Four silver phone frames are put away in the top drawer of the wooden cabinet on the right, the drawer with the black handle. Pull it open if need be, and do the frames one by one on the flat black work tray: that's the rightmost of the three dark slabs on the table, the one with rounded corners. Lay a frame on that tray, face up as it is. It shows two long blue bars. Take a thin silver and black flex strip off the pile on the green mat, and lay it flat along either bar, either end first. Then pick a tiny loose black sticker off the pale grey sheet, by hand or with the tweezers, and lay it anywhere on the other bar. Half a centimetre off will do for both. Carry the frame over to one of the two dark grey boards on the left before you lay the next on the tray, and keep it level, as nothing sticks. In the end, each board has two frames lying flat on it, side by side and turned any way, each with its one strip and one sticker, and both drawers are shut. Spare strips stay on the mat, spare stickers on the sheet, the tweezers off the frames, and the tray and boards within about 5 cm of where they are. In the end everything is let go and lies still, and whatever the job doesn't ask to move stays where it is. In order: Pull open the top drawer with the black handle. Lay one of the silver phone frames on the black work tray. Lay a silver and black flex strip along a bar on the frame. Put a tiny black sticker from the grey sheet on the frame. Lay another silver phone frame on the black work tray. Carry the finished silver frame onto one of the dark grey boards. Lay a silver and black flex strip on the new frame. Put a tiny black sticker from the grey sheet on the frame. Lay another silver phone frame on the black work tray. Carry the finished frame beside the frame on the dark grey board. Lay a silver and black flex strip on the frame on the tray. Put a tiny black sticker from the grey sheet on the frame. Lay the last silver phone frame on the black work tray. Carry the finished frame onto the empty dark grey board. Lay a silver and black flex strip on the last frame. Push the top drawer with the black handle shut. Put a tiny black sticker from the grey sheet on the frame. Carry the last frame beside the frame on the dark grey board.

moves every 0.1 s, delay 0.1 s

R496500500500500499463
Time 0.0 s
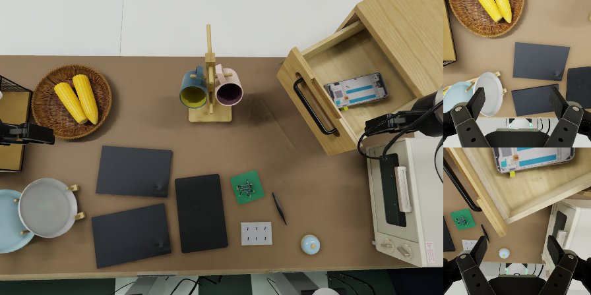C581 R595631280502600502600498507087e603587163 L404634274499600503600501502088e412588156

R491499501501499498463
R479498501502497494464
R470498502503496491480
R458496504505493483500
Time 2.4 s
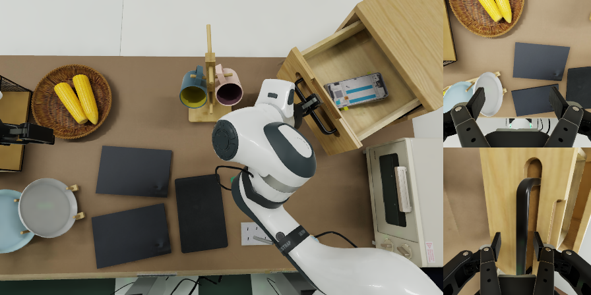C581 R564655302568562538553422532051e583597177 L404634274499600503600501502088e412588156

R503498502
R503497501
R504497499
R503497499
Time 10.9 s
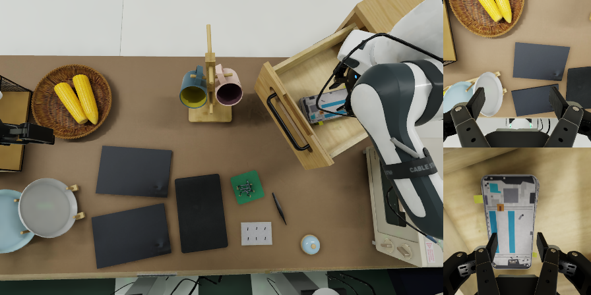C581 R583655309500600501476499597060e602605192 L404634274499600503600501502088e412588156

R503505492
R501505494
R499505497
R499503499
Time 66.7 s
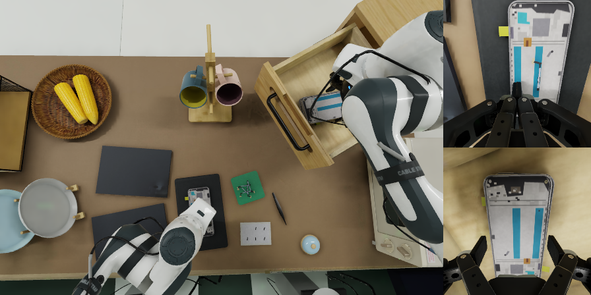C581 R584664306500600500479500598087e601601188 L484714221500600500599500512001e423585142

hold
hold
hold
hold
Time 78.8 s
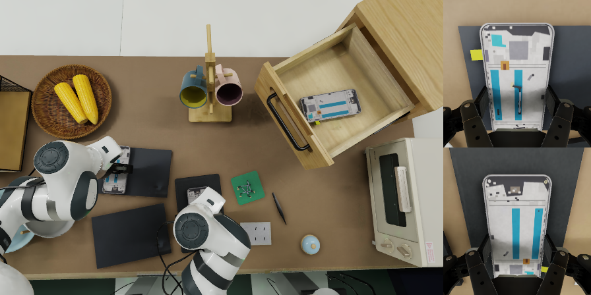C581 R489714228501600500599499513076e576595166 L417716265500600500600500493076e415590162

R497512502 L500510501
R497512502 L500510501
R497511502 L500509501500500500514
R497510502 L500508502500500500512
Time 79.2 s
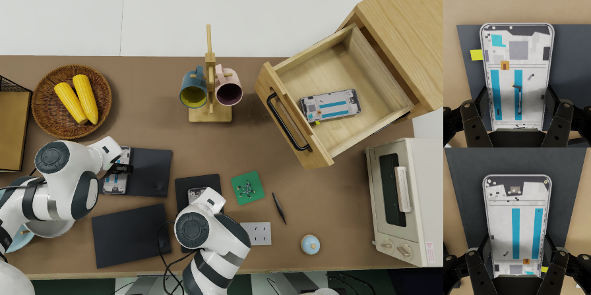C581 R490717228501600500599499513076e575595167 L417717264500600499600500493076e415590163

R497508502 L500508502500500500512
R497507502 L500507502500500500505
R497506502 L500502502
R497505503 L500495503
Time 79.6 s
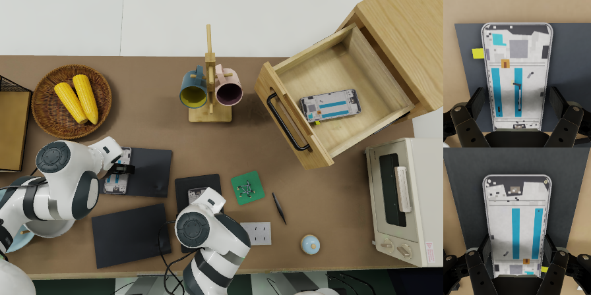C581 R490717227501600500599499513076e575595167 L417718264500600499600500493088e415591163

R497505503501500500514 L500477503
R497505503501500500513 L500461503
R498504502501500500513 L500447501
R498503502500500500505 L500439498
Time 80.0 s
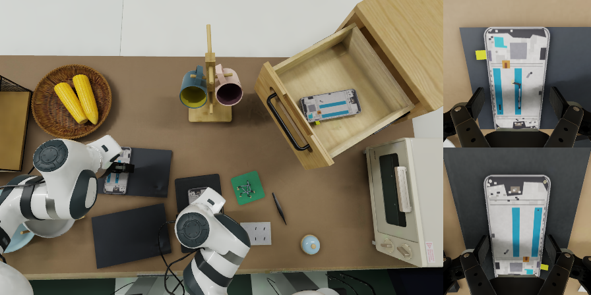C581 R489718228500600500599499513085e575595167 L417714265500600499600500493088e415590162

R499498501 L499448496
R499493501 L499460495
R500481502 L498477495
R501470502 L498489496
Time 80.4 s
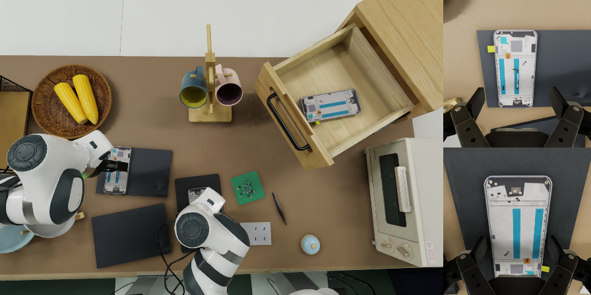C581 R489718228500600501599500512088e575596167 L417700265501600500600499493088e414588155

R512468507 L498495497
R524470509499499499500 L498496498
R541479517498496498500 L498496499
R553488522497493498500 L498496500
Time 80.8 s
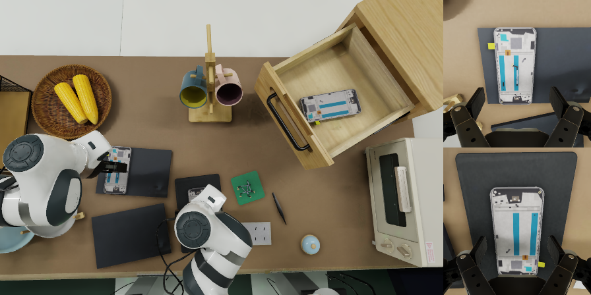C581 R490712232499600503599500512088e577594166 L417698264501600499600499493088e414587154

R566495527496490498460 L498497501
R573498530496488499460 L498498500
R571498528496488500460 L498499500
R565498525496488501460
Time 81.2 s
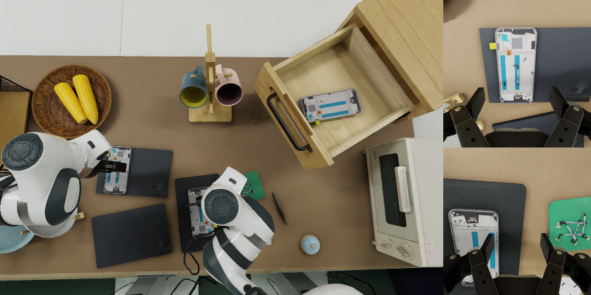C581 R508712244502600503598497520063e582593167 L417698264500600499600500493088e414587154

R552497518497490502460
R542496513498492503465
R528495506498494503477
R519495501498496503492
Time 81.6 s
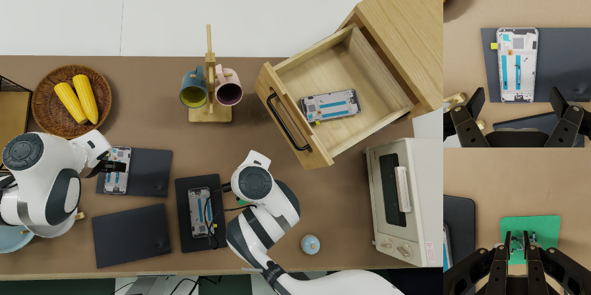C581 R525713253503600502596497528016e586592168 L417698264500600499600500493088e414587154

R509494496498497503500
R504494494498497503500
R501494492498498503500
R501494492498498503500
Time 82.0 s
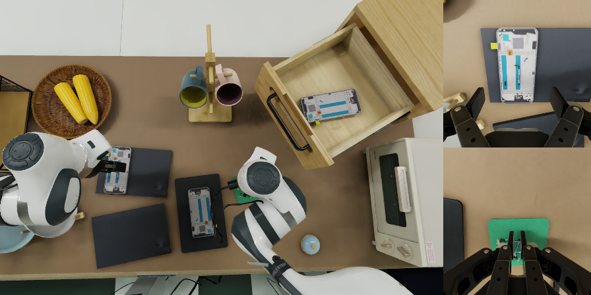C581 R528713255503600502595497530012e587592168 L417697264500600499600500493088e414587154

R501494492498498503500
R501494492498499503500
R502495494
R502496495
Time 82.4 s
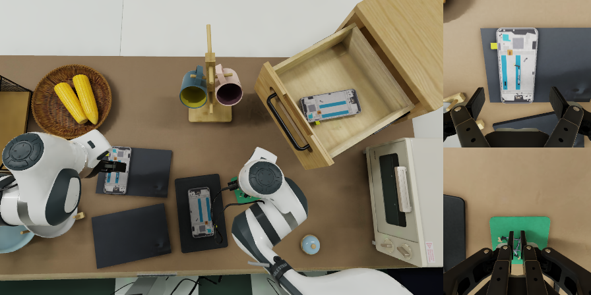C581 R528712254501600501595498531012e587591168 L417697264500600499600500493088e414587154

R501498497
R500500498
R499501499
hold
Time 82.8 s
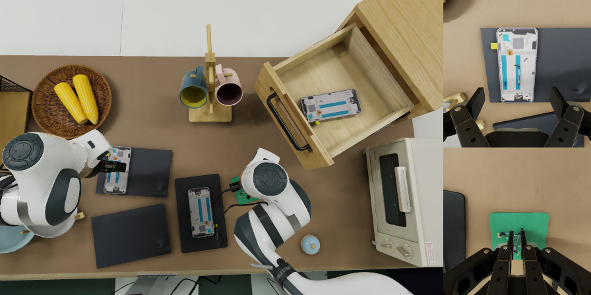C581 R529711253500600500595500531012e588590166 L417697264500600499600500493088e414587154

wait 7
R501501503
R504502504
R506507505
R506512505
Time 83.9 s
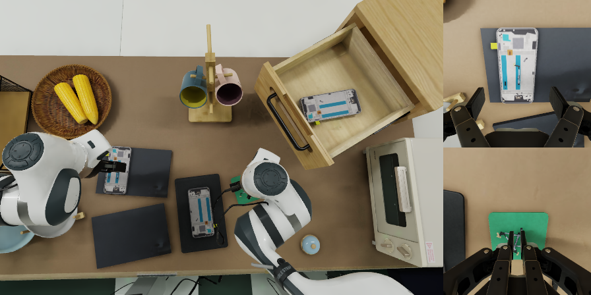C581 R529711253500600500595500531012e588590166 L417697264500600499600500493088e414587154

R504514504
R502514504
R500510504
R500507503
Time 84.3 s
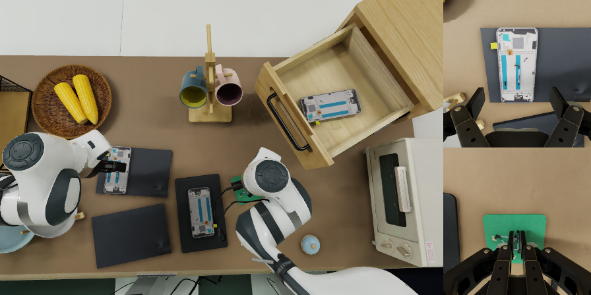C581 R530714254500600499595500530012e588591168 L417698264500600499600500493088e414587154

R500504503
R501502504
R501502504
R501502503
R501504503
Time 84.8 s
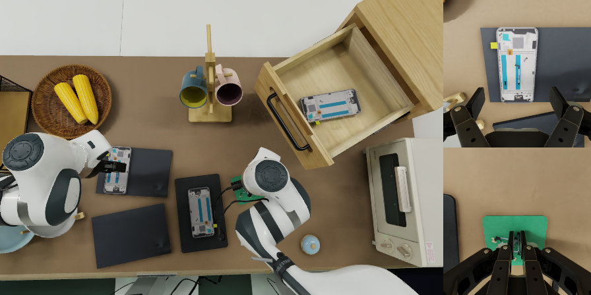C581 R530715254500600499595500530012e588591169 L417698264500600499600500493088e414587154

R501505503
R501506503
R501505503
R502505502
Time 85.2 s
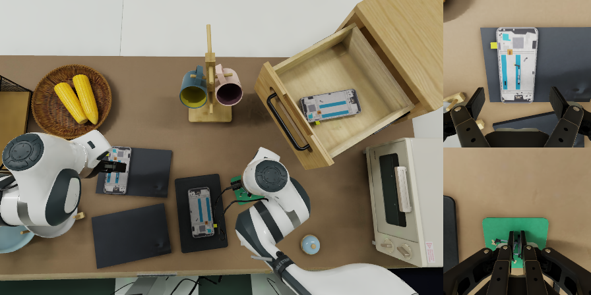C581 R530716254500600500595500530012e588592169 L417698264500600499600500493088e414587154

R502504502
R502503501
R503502501
R503501501
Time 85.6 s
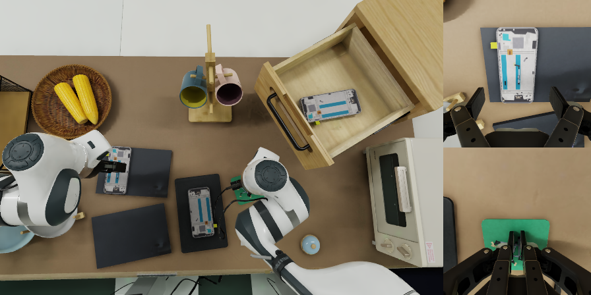C581 R530717254499600499595501530012e588592170 L417698264500600499600500493088e414587154

R503500500
R503500500501499499488
R503500500501499499488
R502500500501499499489
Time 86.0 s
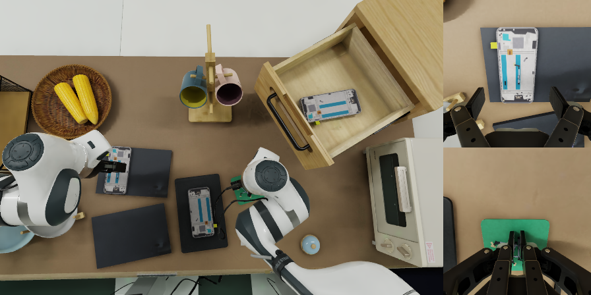C581 R530717254499600500595501531006e588592170 L417698264500600499600500493088e414587154

R502500500
R502495500
R502490500
R501478500
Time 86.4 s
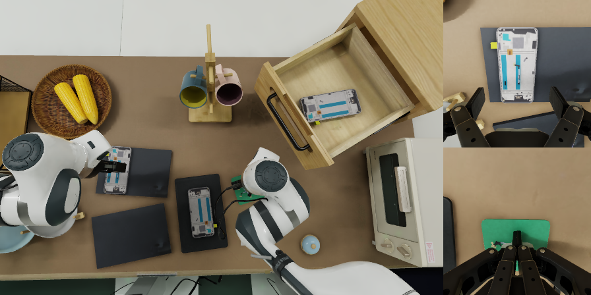C581 R530717254500600500595500531001e588592169 L417698264500600499600500493088e414587154

R501466499
R491463493500502499499
R482465487499503498499
R463476477498506499499
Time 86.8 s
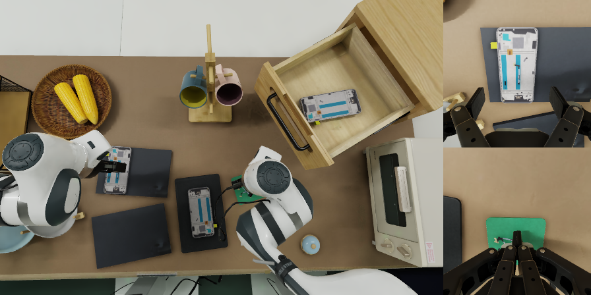C581 R529711255499600502595500531001e588591167 L417698264500600499600500493088e414587154

R447486470497509499499
R431494463497512499499
R422497461497514498499
R422500464497513498499
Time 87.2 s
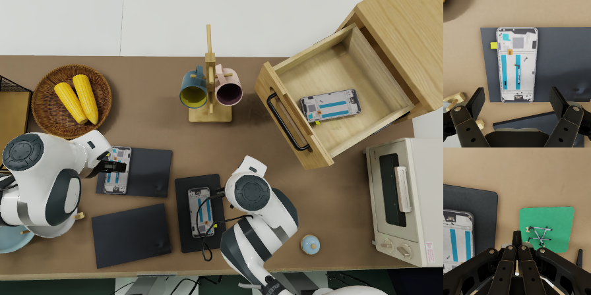C581 R514706247498600503597501525001e586590164 L417698264500600499600500493088e414587154

R426502469497512498499
R443511478497510497499
R456519486497508497499
R474522494497505497499
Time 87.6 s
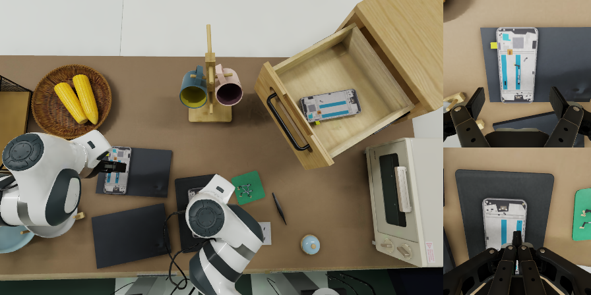C581 R493707236498600503599502516001e579593166 L417698264500600499600500493088e414587154

R485521499498504497499
R492513502498503498499
R494506503499503499499
R494500502500503499499
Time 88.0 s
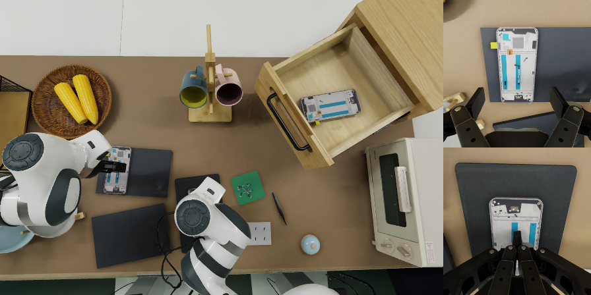C581 R489714235500600501599500515001e575596169 L417698264500600499600500493088e414587154

R494498502500503499499
R495498502
R495498501
R496499500
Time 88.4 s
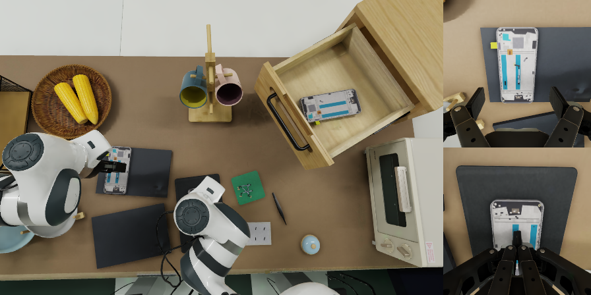C581 R489714235500600501599500514001e575597169 L417698264500600499600500493088e414587154

R497500498
R499501498
R501500498
hold
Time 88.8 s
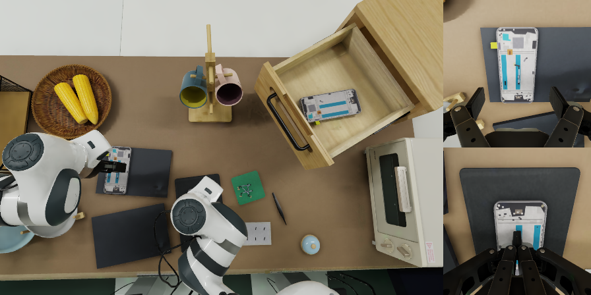C581 R487714235500600501599500512001e574597170 L417698264500600499600500493088e414587154

hold
hold
hold
hold
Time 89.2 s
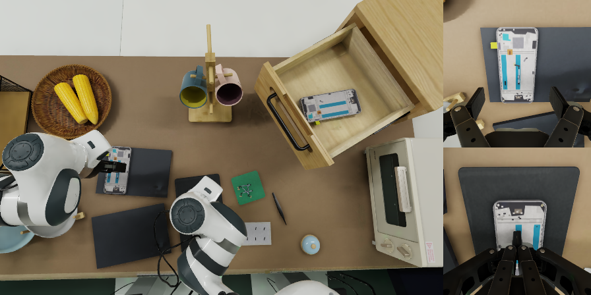C581 R487714235501600500599499512001e574597170 L417698264500600499600500493088e414587154

R501500499
R501500498
R501501498
R501502498
R501503498
R501504499
R501504499
R501505499
R501504499
R501503499
R501503499
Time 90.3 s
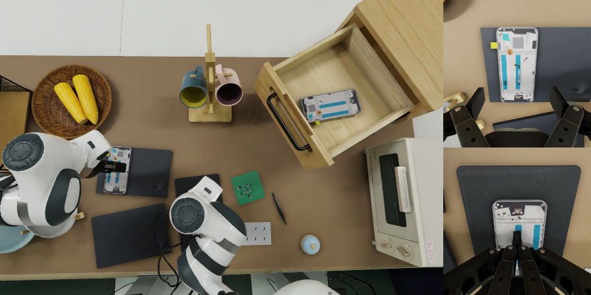C581 R488714235501600500599499512001e574598170 L417698264500600499600500493088e414587154

R500502499
R500502499
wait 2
R500501500
R499501501501501501517
R499500501501501501517
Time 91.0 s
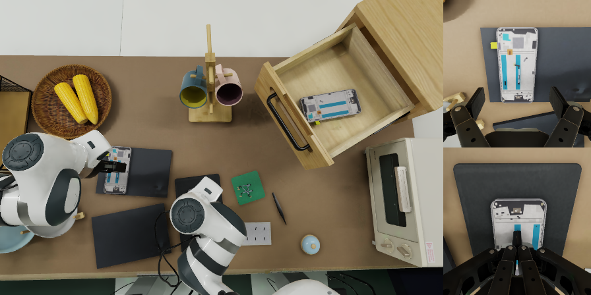C581 R488715235502600500599498512001e574598170 L417698264500600499600500493088e414587154

R499495501501500501516
R500490500
R502475501
R504460501
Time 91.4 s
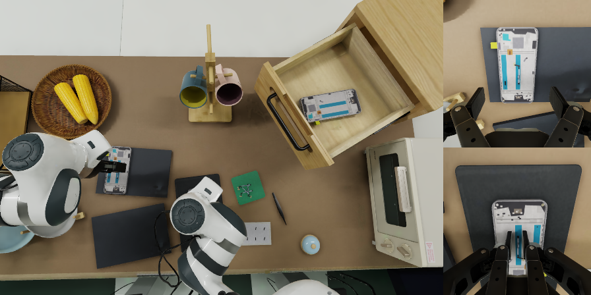C581 R488714235501600501599499512018e574597170 L417698264500600499600500493088e414587154

R516443509499496500540
R529431515498492499540
R543426524497485499540 L505500498501500500460
R550425528496480500540 L509501496501500500460
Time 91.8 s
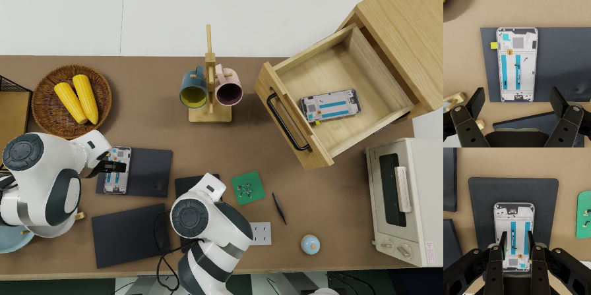C581 R491701239501600504599498516038e578594166 L417698264500600499600500493088e414587154

R552428528495475501540 L522501488500500500460
R551431527495472501530 L534501481500500500460
R549434525495469501518 L552501472500500500468
R546436524495467501505 L564500465501500500473
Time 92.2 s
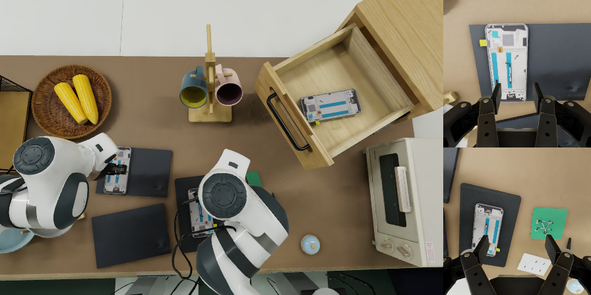C581 R507680251501600505593497538085e586589162 L423698262500600499600500492040e415587152

R544437524495466501500 L576501458501500500487
R543438524495464501500 L581501454
R542438525495463501500 L584501452501501500500
R541438525495463501500 L584501451
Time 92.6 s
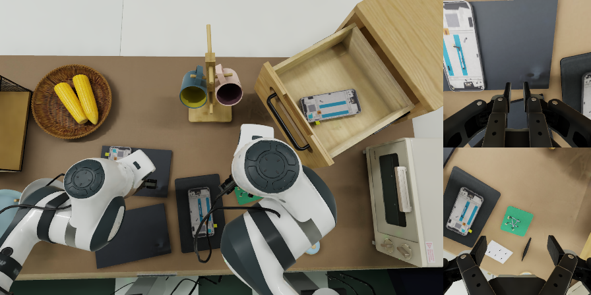C581 R522662261502600505575495566087e590588161 L447699251499600499600501490020e417586146

R542442528495463502500 L584502452500501499500
R544445530494462502500 L584502453
R547455536494463502500 L584503454500500499500
R549463541494463503500 L585503455500500499500
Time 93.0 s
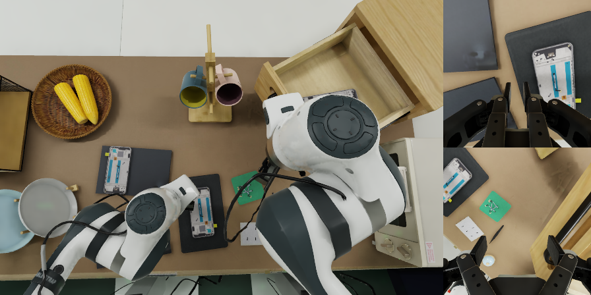C581 R537645270503600505548494588087e593588163 L473700236499600500599501487020e420585142

R553476547495464503500 L587504456
R556484550495464503500 L589505458499500498500
R559493552495466502500 L591505461
R560498554495468502500 L593506463498500499500
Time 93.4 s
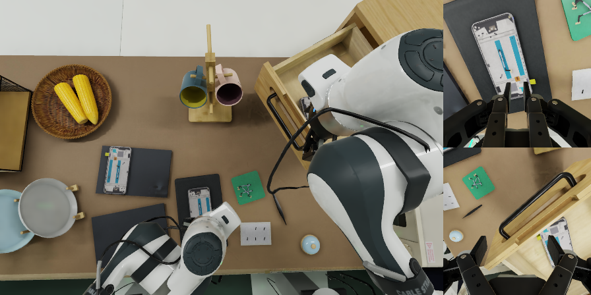C581 R556638284502600504516496599087e595592172 L498700221499600502599501485020e424586141

R561508555496471502500 L587512468
R561516555497474502500 L580518472
R551533546497481501500 L559528484
R540547537497487501500 L543535493
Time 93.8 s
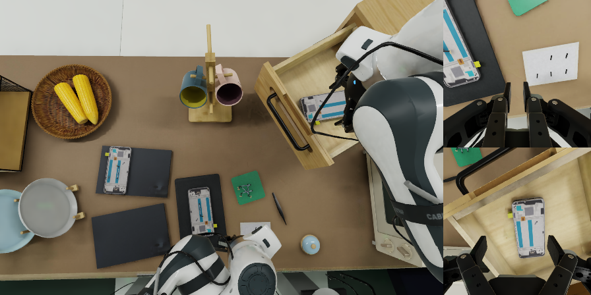C581 R578642301501600502489498599087e599600185 L524704207500600501599500484020e432588147

R523552524498491501500 L526533502
R511550516500493501500 L516528506
R504537507501495501500 L511516508
R502525501501496501500 L509507507
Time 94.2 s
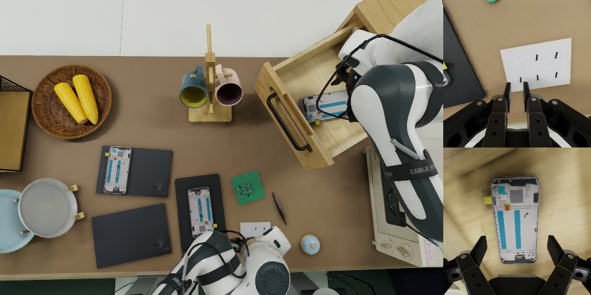C581 R583657308500600500485500599087e601604191 L528712205500600500599500485020e437591153

R502511498501496501500 L508501507
R503502496500496501500 L507499507
R503497496500496501500 L507499506
R503495496501496501500 L506500506
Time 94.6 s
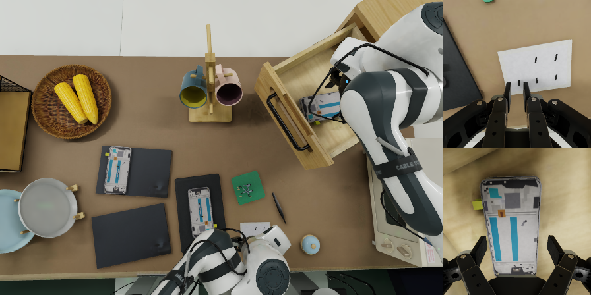C581 R583663309500600500485500599087e601604191 L529713206500600500599500485020e438592154

R503495496501497501500 L505500505
R503496496500497501500 L504501503
R502496496 L502501501
R501498497
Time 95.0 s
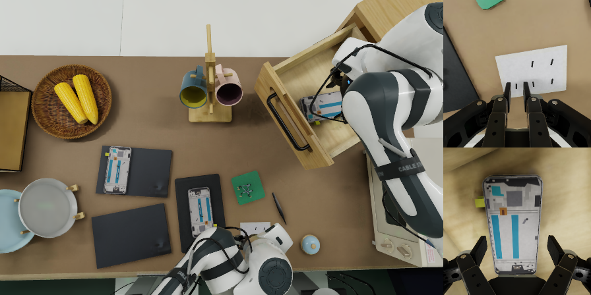C581 R584662308500600500483500599087e602603190 L531713207500600500599500485020e439592155

R499500498
R498501498 L498499499
R498501499 L497499499
R498500500 L497499499
